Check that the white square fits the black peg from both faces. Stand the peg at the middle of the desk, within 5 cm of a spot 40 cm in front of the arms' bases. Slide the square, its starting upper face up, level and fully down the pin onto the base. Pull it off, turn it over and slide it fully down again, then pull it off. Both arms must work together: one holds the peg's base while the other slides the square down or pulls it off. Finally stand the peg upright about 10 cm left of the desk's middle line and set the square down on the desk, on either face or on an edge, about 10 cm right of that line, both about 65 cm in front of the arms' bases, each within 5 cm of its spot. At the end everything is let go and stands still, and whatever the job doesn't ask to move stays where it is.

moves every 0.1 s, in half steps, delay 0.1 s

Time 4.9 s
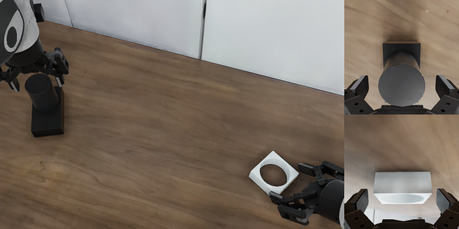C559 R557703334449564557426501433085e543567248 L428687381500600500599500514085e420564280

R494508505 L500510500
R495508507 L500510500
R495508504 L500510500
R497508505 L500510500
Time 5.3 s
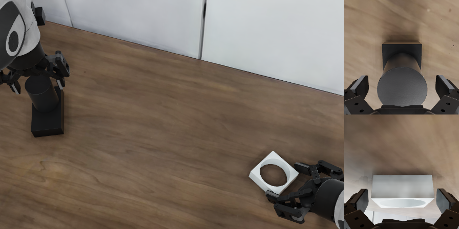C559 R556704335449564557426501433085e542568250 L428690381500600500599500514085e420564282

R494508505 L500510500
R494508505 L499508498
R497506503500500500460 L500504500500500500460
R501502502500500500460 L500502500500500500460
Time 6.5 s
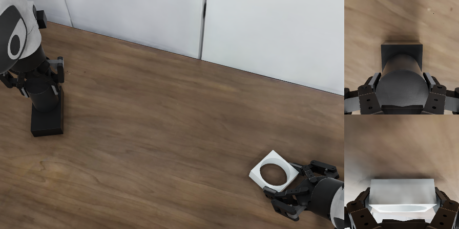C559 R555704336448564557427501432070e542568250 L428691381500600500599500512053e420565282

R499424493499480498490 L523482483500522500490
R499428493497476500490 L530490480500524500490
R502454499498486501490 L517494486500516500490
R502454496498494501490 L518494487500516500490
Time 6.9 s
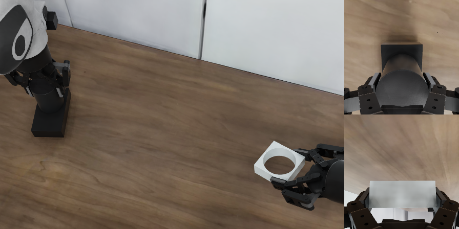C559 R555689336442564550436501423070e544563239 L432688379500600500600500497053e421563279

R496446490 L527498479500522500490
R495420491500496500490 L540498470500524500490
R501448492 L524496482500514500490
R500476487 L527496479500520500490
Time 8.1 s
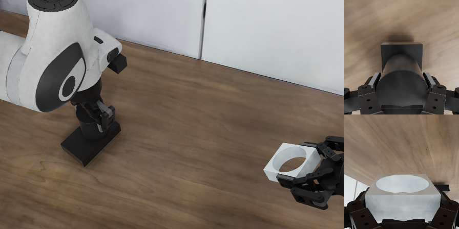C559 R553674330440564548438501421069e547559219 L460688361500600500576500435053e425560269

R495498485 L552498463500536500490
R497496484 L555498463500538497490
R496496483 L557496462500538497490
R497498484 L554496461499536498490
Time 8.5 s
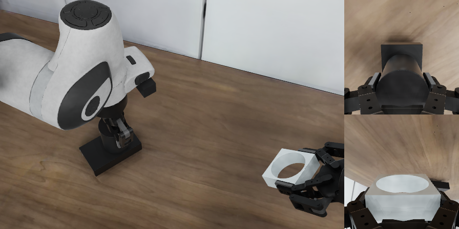C559 R552674327440564548438501421069e547559216 L472688353500600500554500416053e427560266

R495498485 L554498461500536500490
R495498485 L555498463500536500490
R496496483 L555498463500536500490
R496498483 L555496463500538500490
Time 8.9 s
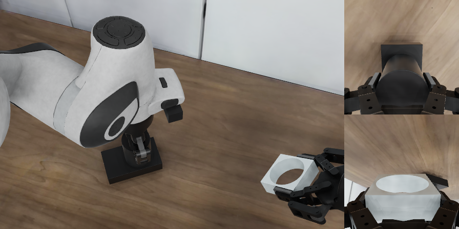C559 R551674324440564548438501421069e548558213 L484688345500600500528500404053e429560264

R497498484 L555496463500538500490
R497498484 L555498466500522500490
R497496484 L555500466500506500490
R497496484 L553500467
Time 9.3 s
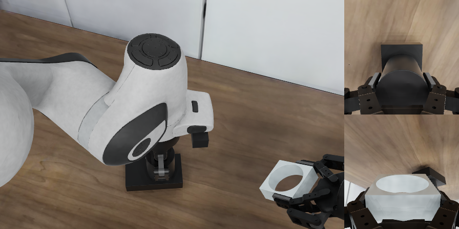C559 R550674321440564548438501421069e548558210 L496688337500600500507500400053e431560263

R495498485 L552498466
R495498485 L545498472
R494498484 L539498477
R497496484 L530500482
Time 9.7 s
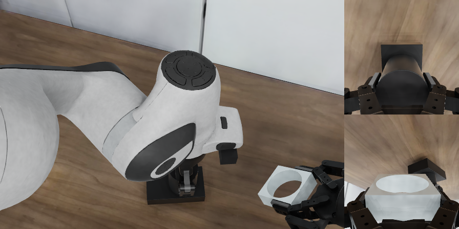C559 R549674318440564548438501421069e548559206 L506688330500600500507500400053e433560264

R497498484 L527500482
R497498487 L521500485
R497498487 L519498489
R497498487 L515500493
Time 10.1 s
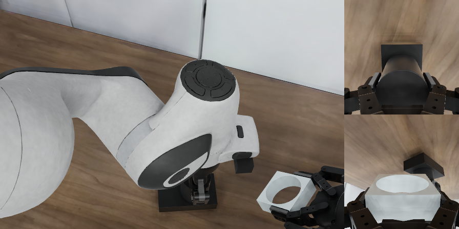C559 R549674316440564548438501421069e548559203 L511688327500600500507500400053e435561264

R497498487 L512502492
R498498489 L508506493
R499498493 L507508496
R502496496 L506510500
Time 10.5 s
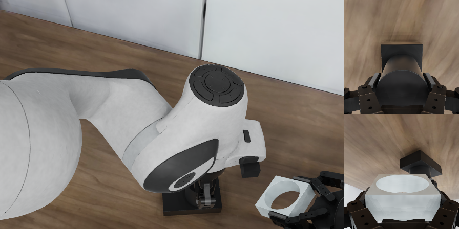C559 R548674313440564548438501421069e548559200 L514689325500600500507500400053e436561265

L504510499
L502508499
L500508500
L500506500
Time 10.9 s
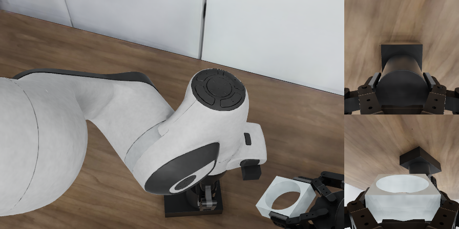C559 R548673313440564548438501421069e548559200 L514691325500600500507500400053e437562267

hold
L500500500500500500532
L500500500500500500532
R487500503 L490512501501500489532
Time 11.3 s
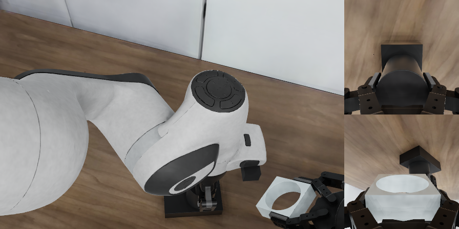C559 R548673313440564548438501421069e548559199 L514692325500600500507500400053e437562267

R475500508 L480524499500500476524
R453500516 L459530496501500467515
R442502521 L452524494503500463506
R435502522 L462510493503500461500
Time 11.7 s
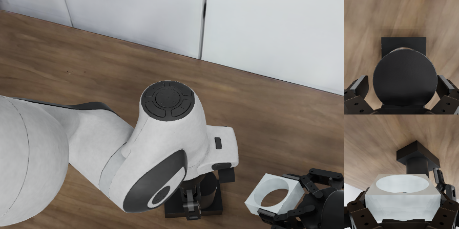C559 R541673315440564547438501421069e548559200 L509696325517599501507500400085e435561265

R439502521 L467502492503500461500
R446500520 L469496495503500458500
R450502519 L469496495505500454500
R458502518 L469498495505500451500
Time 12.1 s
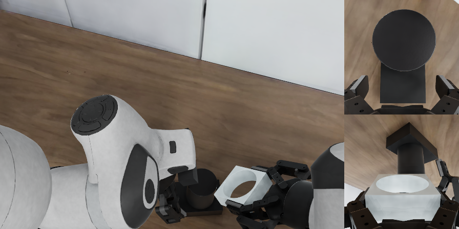C559 R530673318440564547438501421069e547559201 L504697325536593502507499400085e433560261

R465502517 L476496497505500445500
R473502515 L483492499507500444500
R475502514 L487490503508500445500
R478504511 L490490504507498457500
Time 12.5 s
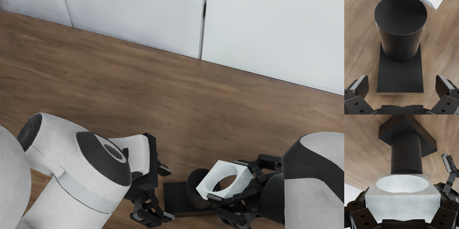C559 R521673321440564548438501421069e546558205 L499698323564577503507498400085e431559261

R481504509 L490494501504498470500
R488506508 L496496498502500487500
R488506508 L493498501
R491510508 L493498501
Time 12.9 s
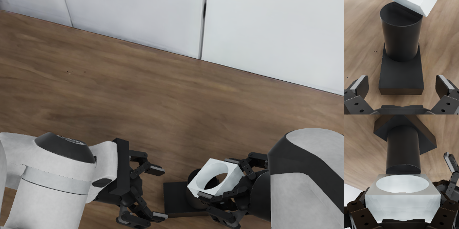C559 R518674322440564548438501421069e545558206 L496697324576565505507499400085e428559262

R492512507 L494496500
R498512504 L496494501
R500514503 L498494501
R500518500 L502496499
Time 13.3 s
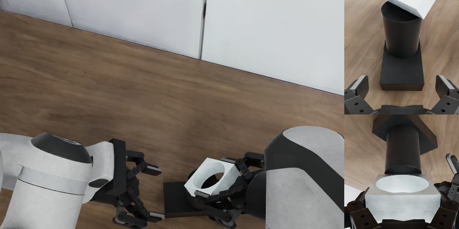C559 R517675323440564548438501422069e544558208 L495697324576565506508500400085e428559262

R500520500 L503496500
R502520499 L503496500
R502520499
R502520496
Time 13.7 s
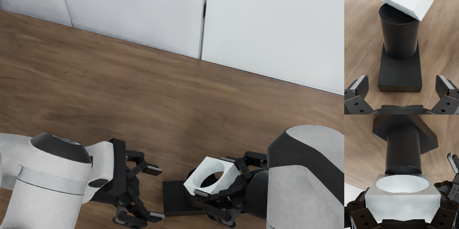C559 R517675323440563549438501422069e544558209 L495697324576564505507500400085e428559262

R502520496
R502520496
R502520496
R502520496
R502520496
R502520496 L506508500500502500500
R502520496 L513518502
R502520496 L517526504
R502520496 L517524507
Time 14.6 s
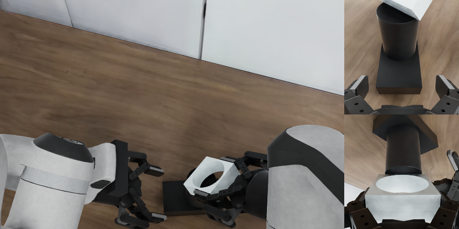C559 R517675323440563549438501422069e544558209 L496698323577564505506500400085e429560264

R502520496 L512518505
R502520496 L511516504
R502520496 L510516502
R502520496 L510514502
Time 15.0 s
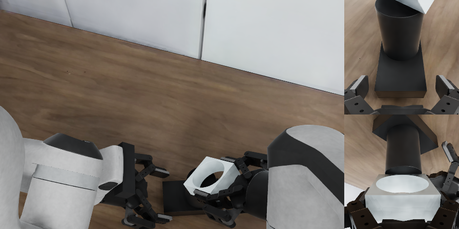C559 R517675323440563549438501422069e544558209 L499702324577564505506500400085e431561270

R502520496 L508510503
R502520496 L507512502
R502520496 L507512502
R502520496 L507512502
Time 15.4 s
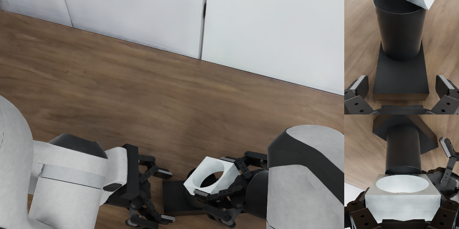C559 R517675323440563549438501422069e544558209 L501704324577564505506500400085e432562273

R502520496 L508510503
R502520496 L507510502
R502520496 L504508502498502501460
R502520496 L501506502498502501460
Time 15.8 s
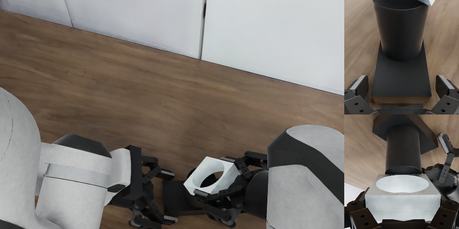C559 R517675323440563549438501422069e544558209 L502706325577564505506500400083e433563275

R502520496 L500504503500500500460
R502520496 L498504501500500500460
R502520496 L500504500500500500460
R502520496 L500504500500500500460
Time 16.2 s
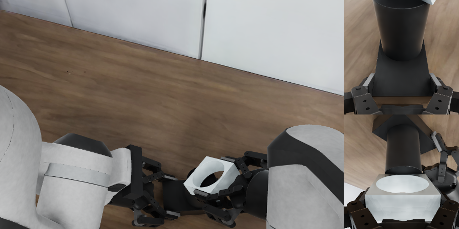C559 R517675324440563549438501422069e544558209 L502706325577564505506500400063e433563275

R502520496 L500504500500500500460
R502520496
R502520496
R502520496
R502500496
R502480496
R507470496493498492490
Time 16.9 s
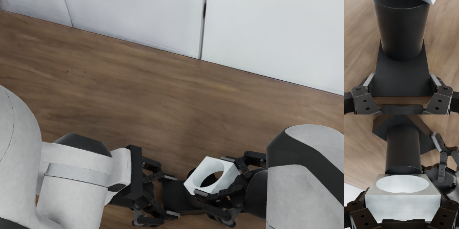C559 R517675323440564548438501421069e544558208 L502706325577564505506500400063e433563275

R513466500491500489490
R536488506483502480490
R553500510476502473490
R564512513474500470490
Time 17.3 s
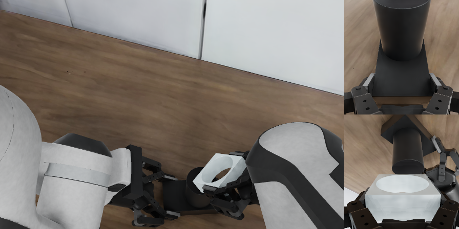C559 R522670323448574542438501422069e544558204 L502706325577564505506500400063e433563275

R561522513475500471490
R554540511474500473490
R548548509474502470490
R545548512474502470490
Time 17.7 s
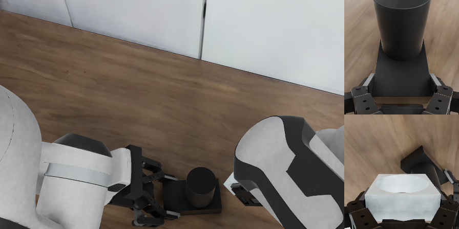C559 R535676325466590528437501422069e540558211 L502706325577564505506500400063e433563275

R546546510475502471490
R548546509475502471490
R545544509475500471490
R529540509478500474490
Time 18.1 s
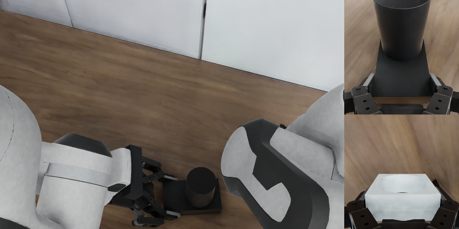C559 R545685327487599511437500423069e539559223 L502706325577564505506500400063e433563275

R521536506480502477490
R511532504490502488490
R504530502
R501526502
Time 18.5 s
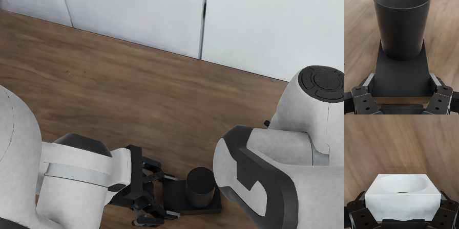C559 R548692327500600500436500423069e539561232 L502706325577564505506500400063e433563275

R500524500
R498520501
R498518501
R500516500
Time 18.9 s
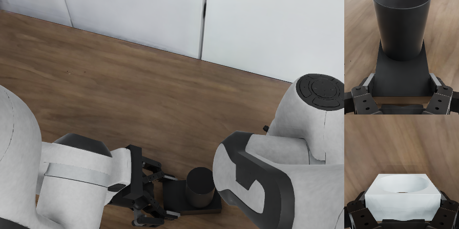C559 R548696327500600501436500423069e539562235 L502706325577564505506500400063e433563275

R500516500
R498514501
R500514503
R500514503
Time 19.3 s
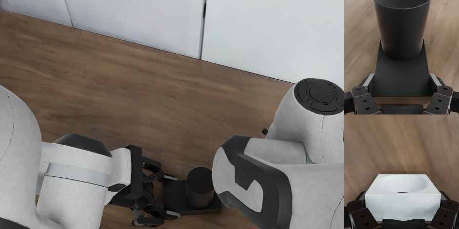C559 R548699327500600501436500423069e539562237 L502706325577564505506500400063e433563275

R500514500
R500508500
R500504500
R498502501500498500516
